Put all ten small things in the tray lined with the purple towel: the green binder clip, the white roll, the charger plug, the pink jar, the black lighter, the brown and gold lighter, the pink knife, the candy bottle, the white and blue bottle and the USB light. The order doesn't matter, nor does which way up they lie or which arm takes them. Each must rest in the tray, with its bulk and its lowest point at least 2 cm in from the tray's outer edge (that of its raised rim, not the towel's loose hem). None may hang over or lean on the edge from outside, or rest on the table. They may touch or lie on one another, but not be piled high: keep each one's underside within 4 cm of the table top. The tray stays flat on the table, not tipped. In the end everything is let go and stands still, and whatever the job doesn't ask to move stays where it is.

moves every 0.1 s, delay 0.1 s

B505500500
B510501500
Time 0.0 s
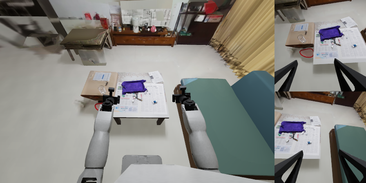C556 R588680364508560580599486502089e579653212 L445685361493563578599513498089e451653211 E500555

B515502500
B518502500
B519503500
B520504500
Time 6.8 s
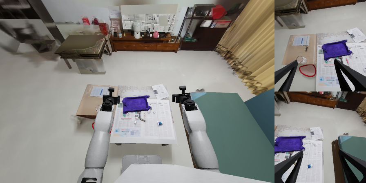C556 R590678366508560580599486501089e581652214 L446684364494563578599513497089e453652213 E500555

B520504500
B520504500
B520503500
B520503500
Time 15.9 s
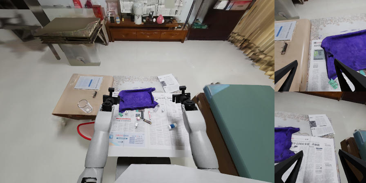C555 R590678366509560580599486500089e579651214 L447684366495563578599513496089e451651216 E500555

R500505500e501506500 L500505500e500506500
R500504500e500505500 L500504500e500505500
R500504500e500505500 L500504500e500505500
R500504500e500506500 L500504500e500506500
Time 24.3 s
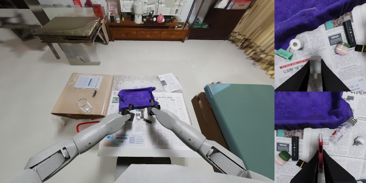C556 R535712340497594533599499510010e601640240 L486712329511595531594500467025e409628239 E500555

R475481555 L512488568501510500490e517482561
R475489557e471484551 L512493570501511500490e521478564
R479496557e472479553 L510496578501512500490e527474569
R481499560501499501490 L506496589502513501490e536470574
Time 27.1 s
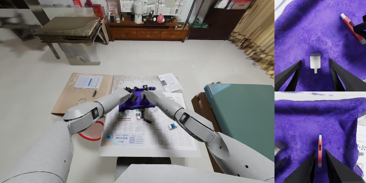C556 R523715378495594535599499515023e580626271 L491717374519594527580501440068e429613277 E500555

R509483452499483500500e567505479 L473474472500502499500
R509495435499474500500e576497480 L468486462500504500500e446486479
R510501423498467499500e581488483 L467499453499504501500e450488476
R511499417499463499500e581480486 L469502453498504501500
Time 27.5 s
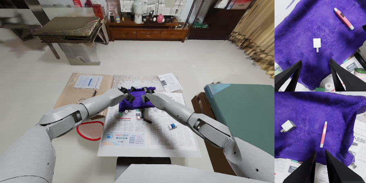C556 R523710361486594532593501538023e599626266 L481709361521594526577501436069e412609271 E500555

R513500412499460499500e579472490 L469499459500504500500
R516499410499458499500e575465494 L468499460500504500500
R518498418500458499500e565460501 L467501460500504500500
R519499426500460499500e553461505 L465505458499504501500
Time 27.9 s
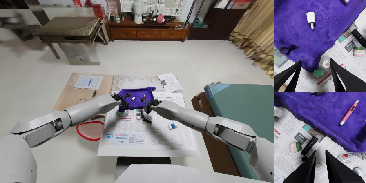C556 R523711332473594522565501576023e619619264 L472708346523594526573501432069e397604261 E500555

R516500449500473499500e534474502 L471507466
R512501478501489499500 L480508474500501500500
R502503497502497500500 L491509485
R497507493 L498509491
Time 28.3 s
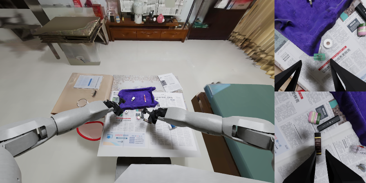C556 R528712318470594515544500590023e630611264 L462711335523594525572501430069e389601254 E500555

R499508495 L499508497
R501507498 L499505500
R502505499e500505495 L499503501
R502504499e501505495 L500502500
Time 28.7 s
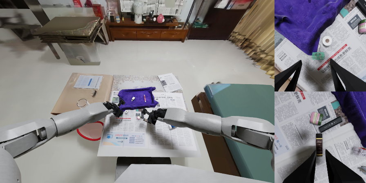C556 R528714317470594515543500590023e630611264 L461713335523594525571501430069e389602253 E500555

R501504497 L501502499
R501503498 L502501499
R502503498 L501501499
R501503498
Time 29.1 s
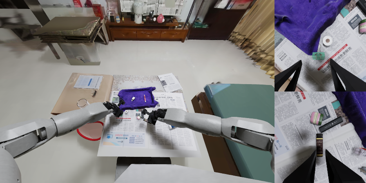C556 R528714317469594515543500590023e629612263 L461713335523594525571501430069e389602253 E500555

R501503498
R501502499
hold
hold
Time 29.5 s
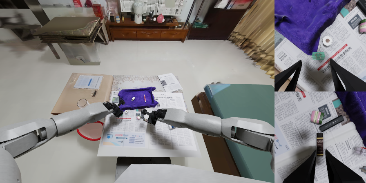C556 R528714316470594514543500590023e629612263 L461713335523594525571501430069e389602253 E500555

R499505499500500500529 L501506499
R498510498500500500529 L503511498
R497517497500500501517 L504518497
R496522496 L505522497
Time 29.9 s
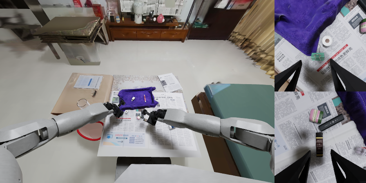C556 R528717317470594515544500590051e628614262 L462716334523594525571501430069e390603253 E500555

R498523497 L502522499
R499521497e491513493 L501520500
R499513501e493511493 L499513502
R500509502 L498509503
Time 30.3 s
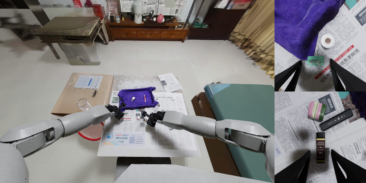C556 R528725316470594514544500590051e626617261 L462724334523594525571501430069e393606254 E500555

R499505500 L498504503
R499502502 L499502502
R498500501
hold
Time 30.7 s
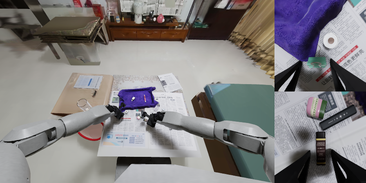C556 R528726316469594514544501590051e625618260 L462725334523594525571501430069e394607254 E500555

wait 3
R499500501501500500460 L500500500500500500460
R499499501501500500460 L500499500500500500460
R501499502500500500463 L500499500500500500460
R502500502500500500479 L499499500500500500461
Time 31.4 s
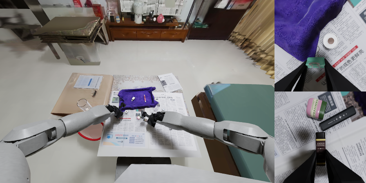C556 R528726316469594514543501590022e625618260 L462725334523594525571501430040e394607254 E500555

R505491506500500499479 L498498495500500500461
R506482508500500500479 L498497490500500500461
R505473518500504500490 L493489494
R506469529501508500490 L490483499
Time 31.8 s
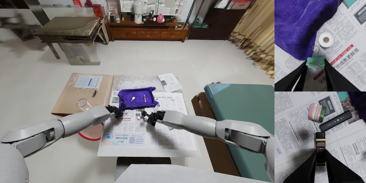C556 R529720318469594514544502590022e626617261 L462723331524594524571500429040e392605253 E500555

R502476536501514500490 L491466503500496501490
R499484536500519500490 L495451506500492500490
R497495535499521500490 L509457525501485499490
R493504527498520500490 L518474541501480500490e518517509
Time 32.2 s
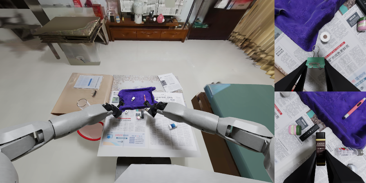C556 R530709337474593524566499575022e623618262 L460708335520594527579501439040e390603252 E500555

R494508528498521500490 L530492549500479500490e538531519
R495506533498521501490e471511508 L541503545498480498490
R497505538499521500490e470507514 L539508547498479498490
R499500544500521500490 L533505554499477499490
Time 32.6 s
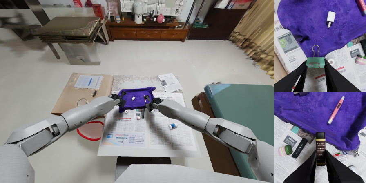C556 R530714348483595527585501552022e611623263 L470706355511594532593501464040e402611259 E500555

R498496549501521500490 L532502561499476499490e564520536
R495500542500521501490 L534501565499475499490e572515541
R494506538499520501490 L534508562500474499490e579513539
R493507538499520501490e456497521 L536515558501472499490e587512537
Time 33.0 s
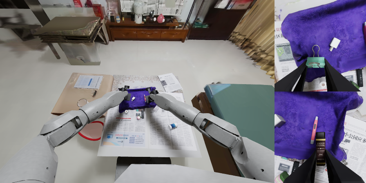C556 R531712369492594533597500524022e597625269 L477707373502594533599502490040e422617268 E500555

R494511530499513500490e463493520 L529525541500478499490e577510528
R494509526501507500490 L523532527499483499490e568508521
R496509515501503501490 L514528516499489499490e549505514
R499511506 L508521507499495500490e531502508
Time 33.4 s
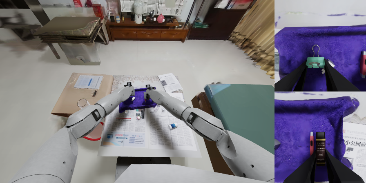C556 R529716379496594534599500510022e585624274 L484716383496594533600501510040e440620275 E500555

R503509503 L503510503
R505507501 L496502505
R501503501 L495500505
R501502500 L497499504
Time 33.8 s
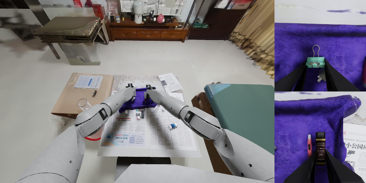C556 R530719379496594533600500510022e583623275 L484719384495594533599501511040e446620277 E500555

L499499503
L499499502
L500499502
L500498502
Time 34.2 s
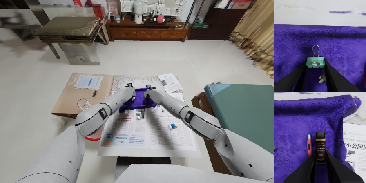C556 R530719379496594533600500510022e583623275 L484719384495594533599501511040e446620277 E500555

L500499502
hold
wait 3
R501500501500500500514 L499500500500500500518
R503499502500500500511 L497500500500500500518
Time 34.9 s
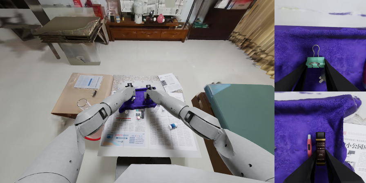C556 R530719379496594533599500510022e583623275 L484719384495594533599501511040e446620277 E500555

R505494501500500500510 L494494500500499499517
R507488501 L493488501
R519483488500496499500 L498479496500501500500
R528481476500492499500 L506473490500504500500
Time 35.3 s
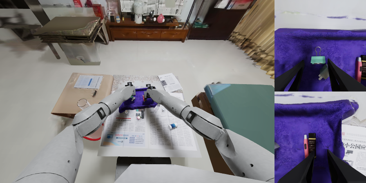C556 R530713379495594535599501513032e589623274 L483713385495594534599502511057e442620276 E500555

R540489457499479499500e583489483 L529482480500509499500
R549497444499467498500e595474484 L544497471499514500500
R552499435499457498500e600459487 L555506464498516500500
R556496428500450499500e601448488 L558507463498517499500
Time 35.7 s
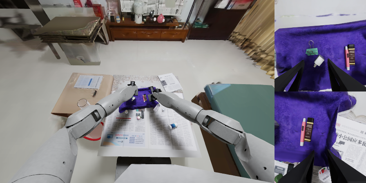C556 R539713365487594532593501537032e609619270 L496708376500594534600502495057e438620274 E500555

R563493423500445499500e601438488 L553503467499517499500
R572494415499440499500e598435483 L548501470500516499500
R580497406498436498500e593436475 L546501471500516499500
R586499398497433497500e586440468 L546501470499516500500
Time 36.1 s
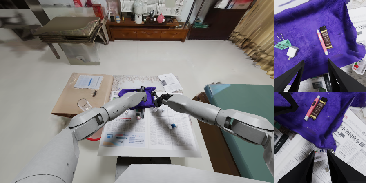C556 R549710351473593526568499573032e630608267 L516709364509594533596501472057e440622273 E500555

R589500394496431496500e579445463 L548501469499516500500
R589500392496431495500e570451459 L550498471500516499500
R585500400496433495500e558460461 L548498474500516499500e512494511
R577501410497436495500e545469464 L544500474500516500500e513492514
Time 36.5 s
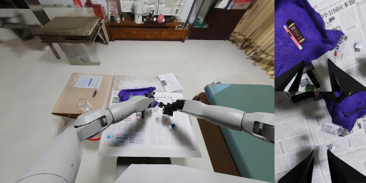C556 R567710326463593507513498599032e647596259 L535710351516594529587501450057e445622274 E500555

R562504430498452496500e532482468 L535501483501510500500
R546507450498469497500e521493472 L527503490501505499500
R522510476499490499500 L516508493
R503512489 L506512495
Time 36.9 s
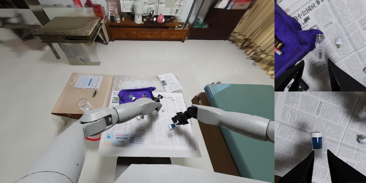C556 R587712307469594489469501595032e657591250 L547711345520594528581500441057e449621277 E500555

R497508497 L500509498e503495507
R499505502e497514490 L496508499e500493508
R501503504e498512490 L497503501
R500504498 L499497507
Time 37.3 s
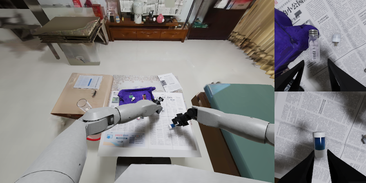C556 R585712310467594492469497595032e656593248 L547714344519594527581501441057e451620278 E500555

R501508488 L499499504
R501505494
hold
R500500502
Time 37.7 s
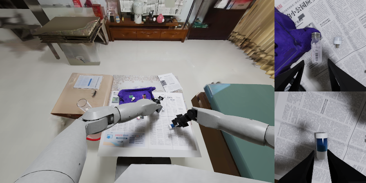C556 R585715305468594488468501595032e656594246 L547714345519594528581501441057e451620278 E500555

hold
hold
hold
hold
R499505500500500500533 L501504499
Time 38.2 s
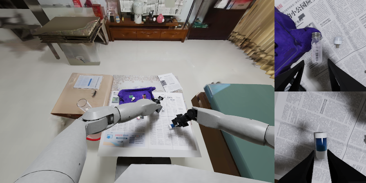C556 R585715306468594489468500595032e656595247 L547714345519594528581501441057e451620278 E500555

R498509499500500500533 L501509499
R498515499500500500519 L502516497
R496519498 L503519497
R497520497e491517496 L504520494
